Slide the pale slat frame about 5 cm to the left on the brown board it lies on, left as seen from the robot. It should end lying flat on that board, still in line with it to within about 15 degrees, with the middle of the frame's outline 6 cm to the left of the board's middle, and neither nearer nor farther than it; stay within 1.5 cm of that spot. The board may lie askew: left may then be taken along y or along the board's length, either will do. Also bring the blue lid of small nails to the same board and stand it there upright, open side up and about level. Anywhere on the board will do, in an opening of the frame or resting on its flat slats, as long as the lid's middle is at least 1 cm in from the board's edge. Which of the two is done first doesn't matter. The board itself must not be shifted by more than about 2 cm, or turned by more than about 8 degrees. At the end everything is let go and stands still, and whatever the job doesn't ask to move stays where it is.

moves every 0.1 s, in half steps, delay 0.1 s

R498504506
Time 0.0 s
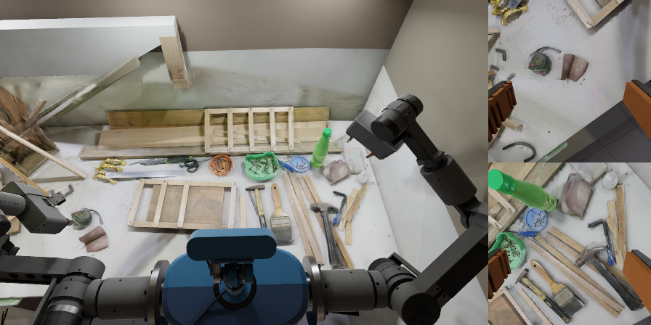C557 R588694388497595531575523438068 L371694332498595531574522436069

R493514530504500495500
R485534554504500488500
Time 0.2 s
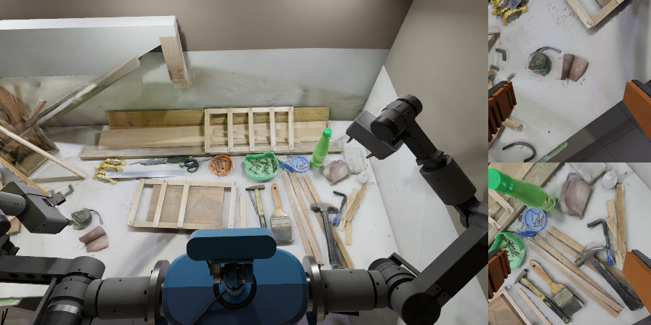C557 R588695391499595532575522437068 L371694332498595531574522436069

R475554571505498484500
R461570583507494480500
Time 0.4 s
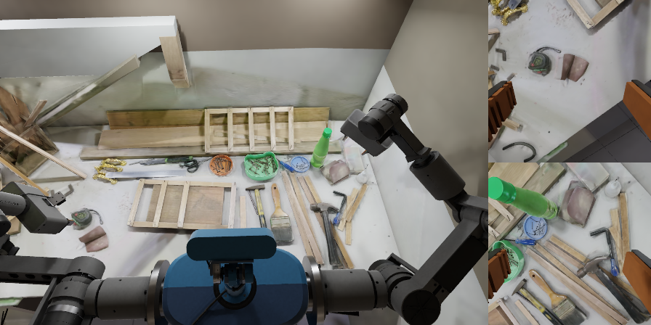C557 R586700396503594533576519438068 L371694332498595531574522436069

R448586588508492479500
R433600587509486477500
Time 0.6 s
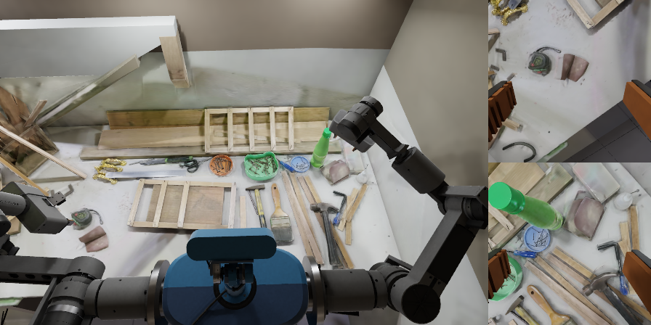C557 R582708406510593535579514440068 L371694332498595531574522436069

R417608578509480477500
R405614564510478480500
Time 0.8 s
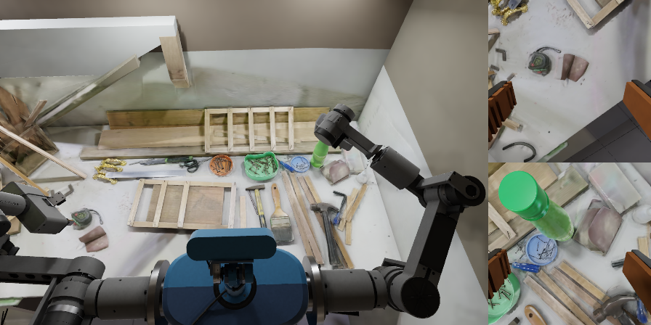C557 R574719415516590539584509446068 L371694332498595531574522436069

R394614549509474484500
R390608531508474489500
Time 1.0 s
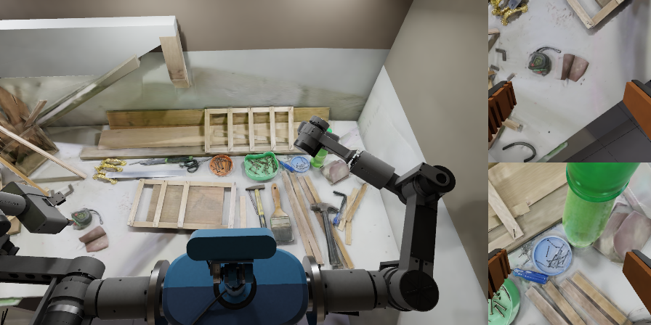C557 R561735422519587545590503456068 L371694332498595531574522436069

R394596516509476492500
R408578504508478493500
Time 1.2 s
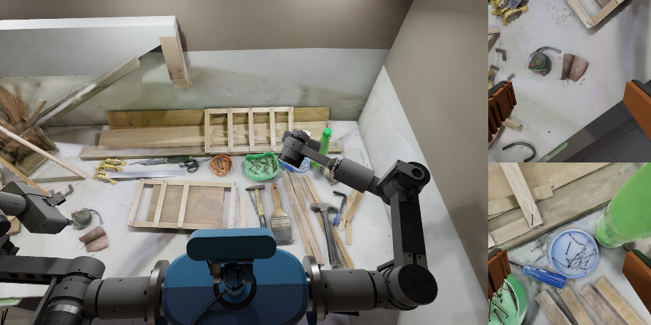C557 R552743424518585549593502463068 L371694332498595531574522436069

R428558499505482496500
R458532499501490498500
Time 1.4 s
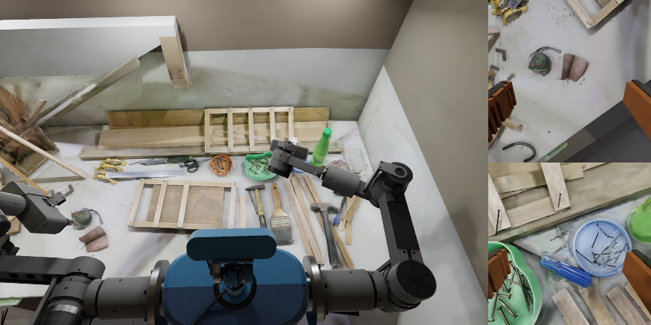C557 R542751424516584552595500470068 L371694332498595531574522436069

R487510501
R499500504
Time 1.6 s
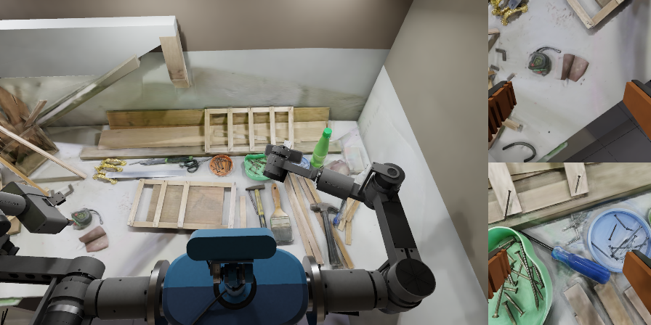C557 R539754423515584552596500473068 L371694332498595531574522436069

R504498505
R502496504
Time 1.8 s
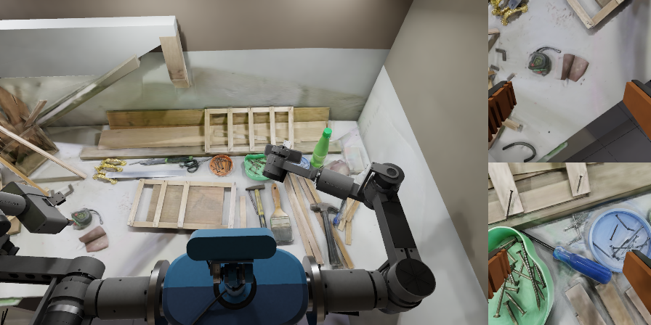C557 R539754424515584553596500473068 L371694332498595531574522436069

R502496504
R502498504
R502498504
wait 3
R505508506503500500500
R521530518508502499500
R539552528515502496500
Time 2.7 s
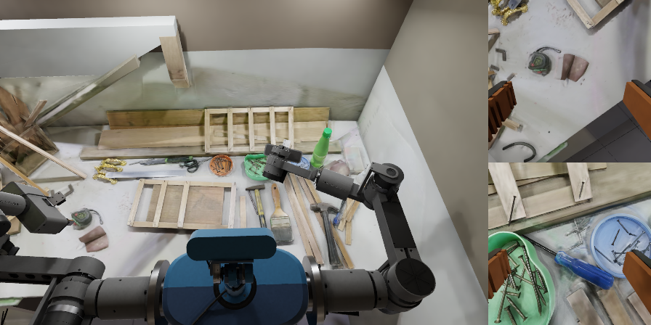C557 R539755425515582555596500473068 L371694332498595531574522436069

R544562528516500495500
R539560518514498495500
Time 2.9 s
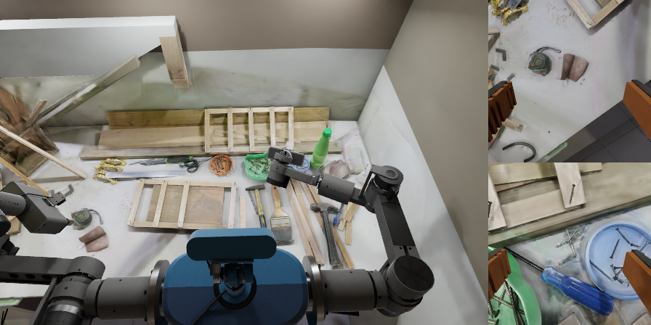C557 R543761428516578560596500473068 L371694332498595531574522436069

R524540511508498496500
R510516503
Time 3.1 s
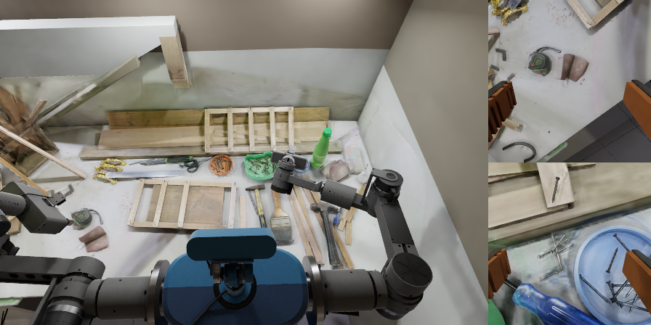C557 R547767430517576563597500474068 L371694332498595531574522436069

R504502501
R502500501
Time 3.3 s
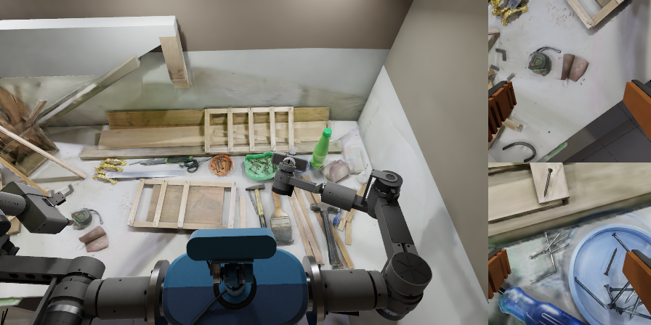C557 R548768430518575564597500474068 L371694332498595531574522436069

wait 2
L502502504498498499500
L505506516497494498500
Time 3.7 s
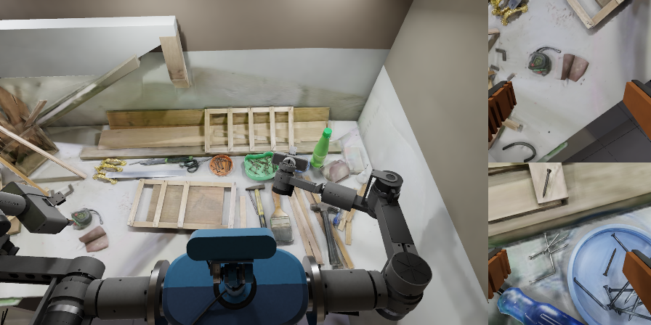C557 R548768430518575564597500474068 L371694332498595531574522436069

L508514533494488495500
L512524548493482492500
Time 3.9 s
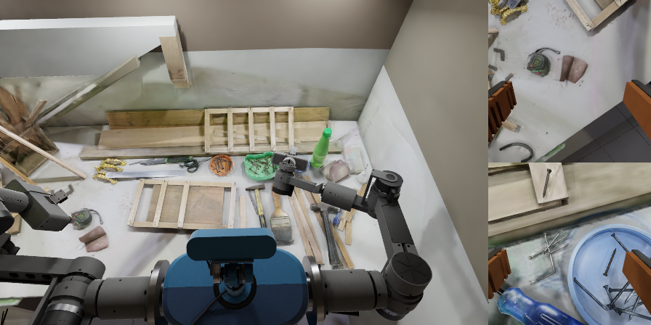C557 R548768430518575564597500474068 L372695334499596529576520438069

L515534563490476493500
L517548575486474492500
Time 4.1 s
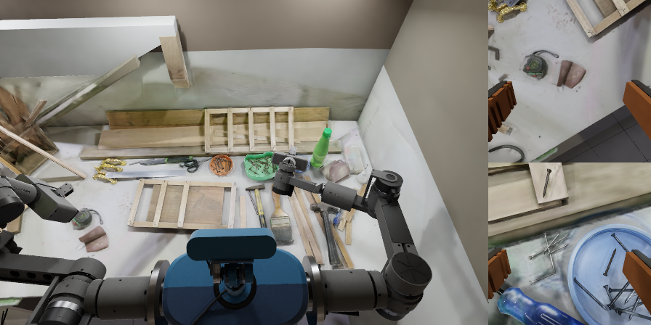C557 R548768430518575564597500474068 L374698340499597526582516444069

L520564581486472492500
L521580583488470493500
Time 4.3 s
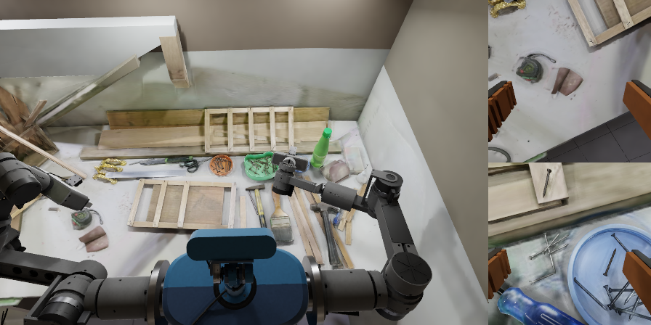C557 R548768430518575564597500474068 L376704349500598521588510453069

L522596581486472495500
L525612578485472497500
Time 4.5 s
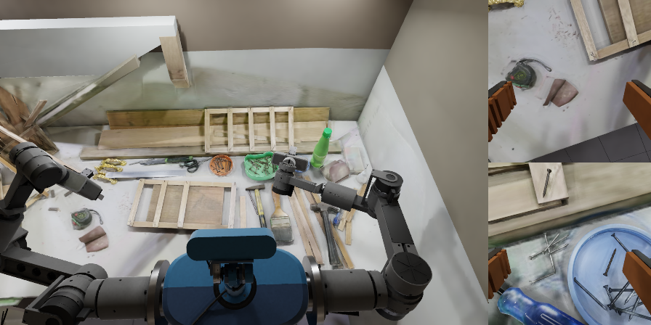C557 R548768430518575564597500474068 L378713358500599516593506464069

L526624569486472499500
L526630556487476501500
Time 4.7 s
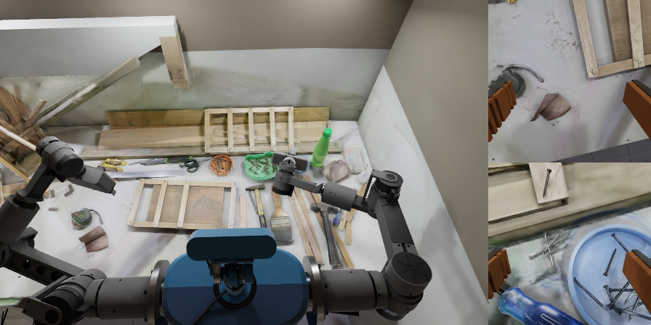C557 R548768430518575564597500474068 L381726367500599511597503474069

L528632543488480499500
L527626530488482499500
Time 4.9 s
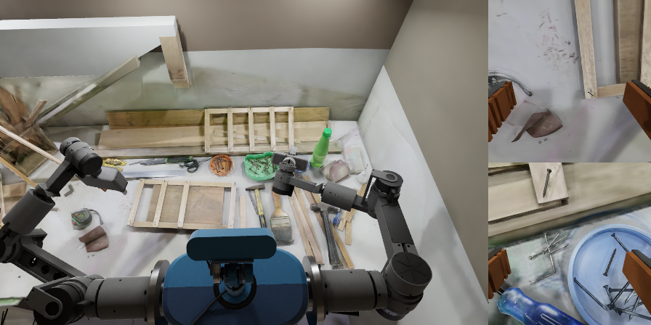C557 R548768430518575564597500474068 L383740373499600507599502483069

L524614518490486500500
L521596508493490500500
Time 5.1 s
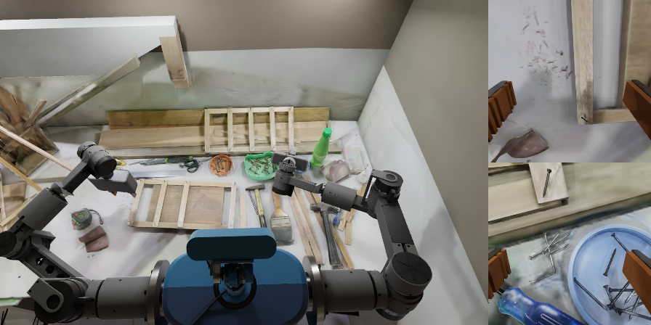C557 R548768430518575564597500474068 L386753376499600503599501490069

L518572503494492501500
L510542500497494500500
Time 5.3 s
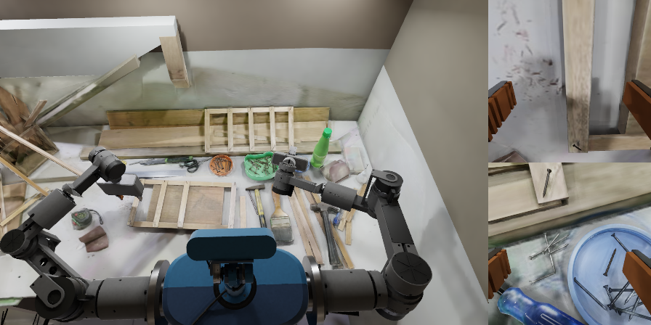C557 R548768430518575564597500474068 L389764377499600500600501494069

L504514501
hold
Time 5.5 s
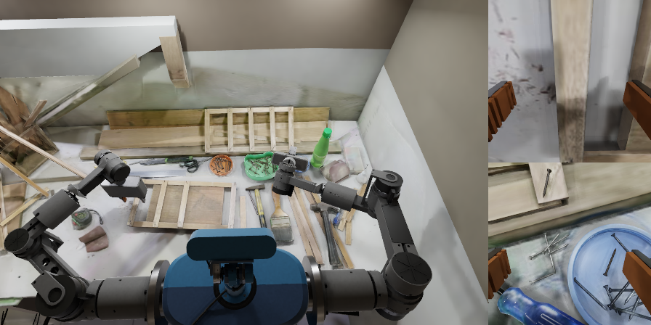C557 R548768430518575564597500474068 L389766377499600499600501495069

hold
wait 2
R500504500500500500460 L501504498500500500472
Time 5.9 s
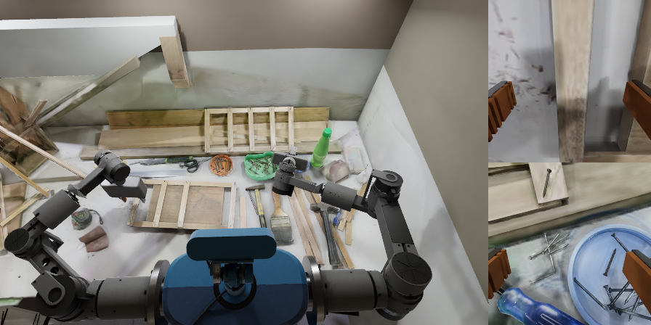C557 R548768430518575564597500474068 L389766377499600499600501495069

R503506500500500500460 L501508496500500500472
R503508500500500500478 L501508496500500500492
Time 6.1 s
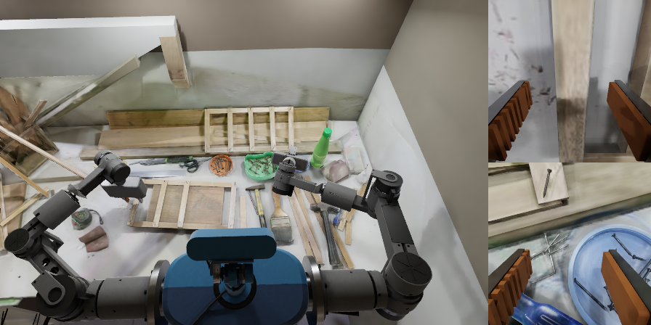C557 R548768430517575564597500474037 L389767377499600499600501495045

R503508500500500500488 L501506498
R503506500 L501506498
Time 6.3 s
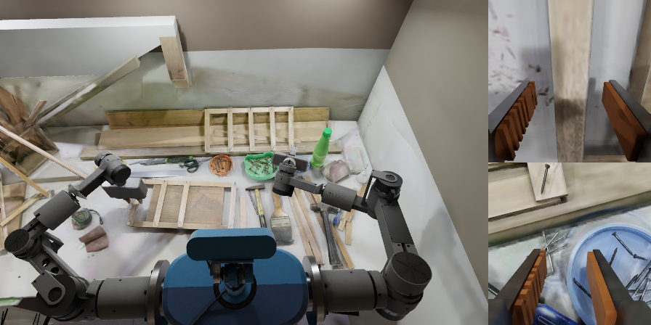C557 R548769430517575564597500474023 L390767376499600499600501495041

L501504498
R500504500 L500504500
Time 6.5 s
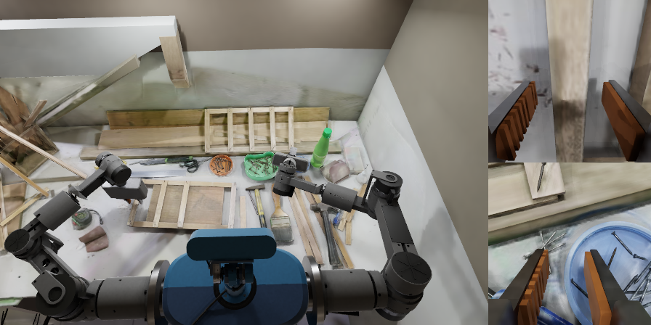C557 R548770430518575564597500474021 L390768376499600499600501495041

R500504500 L500506500
R500504500 L500506500
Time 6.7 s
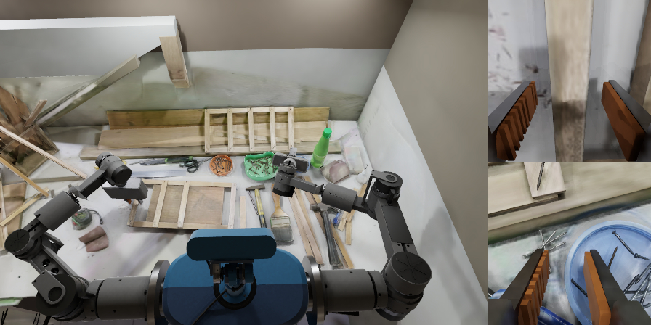C557 R548770430517575564597500474021 L390768376499600499600501495041

R500504500 L500504500
R498506499 L500504500
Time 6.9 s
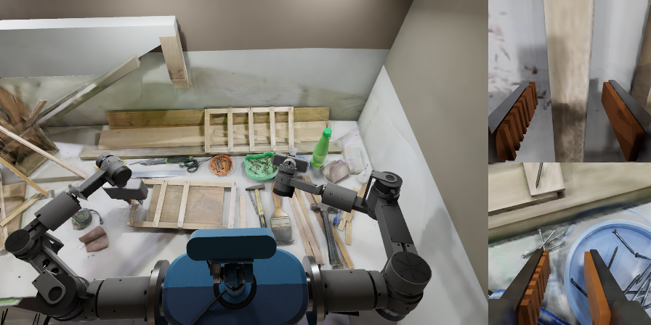C557 R548771430517575564597500474020 L390769376499600499600501495041

R500506500 L498504499
R500504500 L500504500
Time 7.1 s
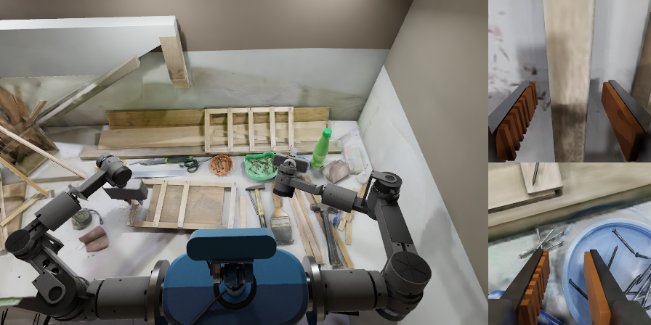C557 R549771430518575564597500474020 L390769376499600499600501495041

R500504500 L500506500
R500504500 L500506500
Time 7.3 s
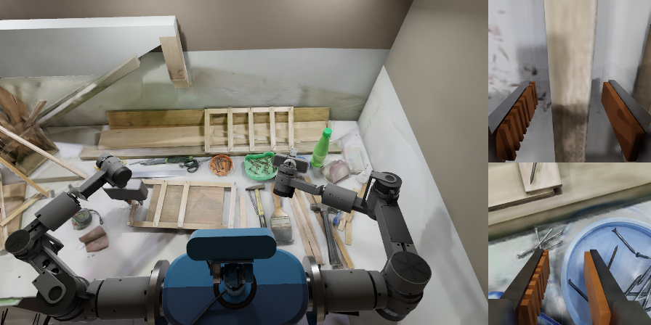C557 R549772430518575564596500474020 L390770376499600499600501495041

R500504500 L500504500
R500504500 L500504500
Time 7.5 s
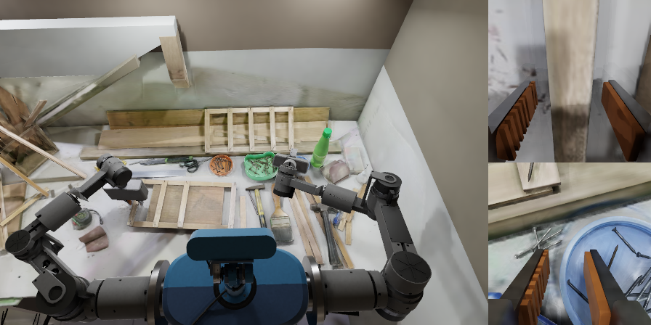C557 R549772431518575564596499474020 L390770376499600499600501495041

R500506500 L500504500
hold
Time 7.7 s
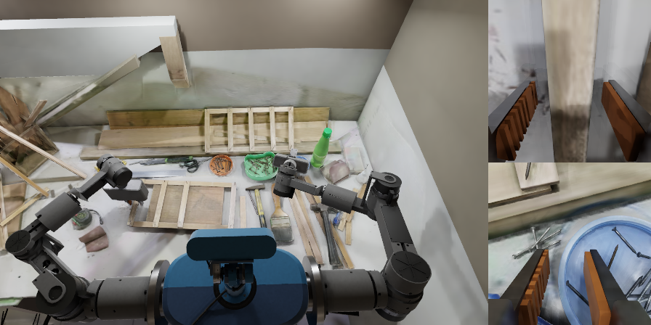C557 R549772431518575564596499474020 L390771376499600499600501495041

hold
hold
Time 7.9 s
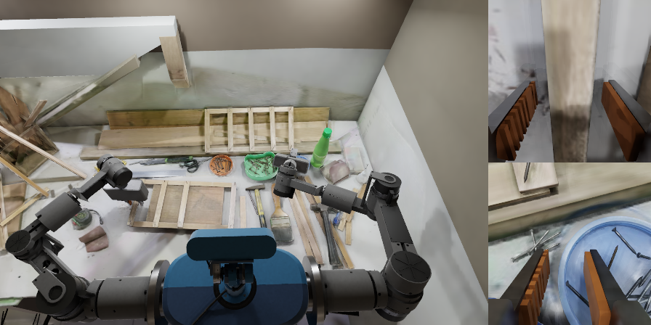C557 R549772431518574564596499474020 L390771376499600499600501495041

hold
R500500500500500500479 L500500500500500500460
R500500500500500500479 L500500500500500500460
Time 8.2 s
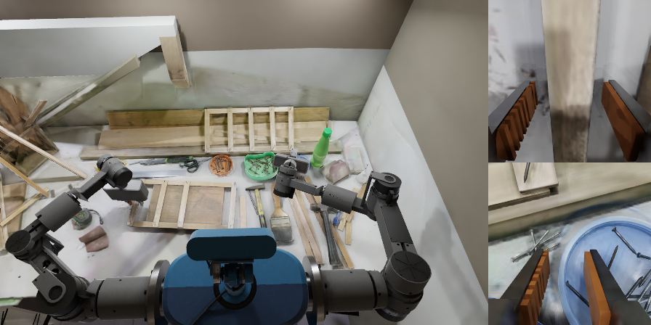C557 R549772431518574564596499474011 L390771376499600499600501495032

L500500500500500500479
L500500500500500500479
